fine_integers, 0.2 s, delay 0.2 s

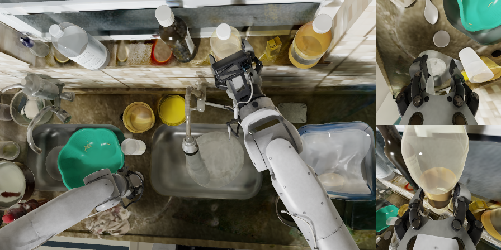R 692 -147 499, 89 41 -20, 42 -91 1, 72. L 358 190 102, 2 -3 -100, 89 46 1, 49. Camera 450 -194 1290, 9 16 -98, 3 -99 -16
69249,-14710,49932,-21854,-4911,-17953,7180,35843,19016,10222,16087,26600,-183,4852

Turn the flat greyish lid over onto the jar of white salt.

72163,-13791,48557,-21830,-4840,-17945,3177,35705,20311,7467,15772,27057,-92,6428
